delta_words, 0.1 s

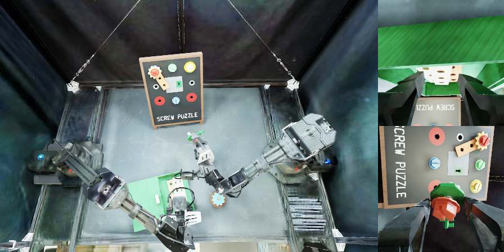R 22 771 329, -46 12 88, -8 -99 10, 39. L -40 931 108, -10 71 70, -99 -1 -13, 40. Camera 962, 0 90 44, 100 0 0

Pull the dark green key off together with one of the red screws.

R right 0 tipaway 0 close 39 L right 4 up 13 away 1 tipaway 0 open 1
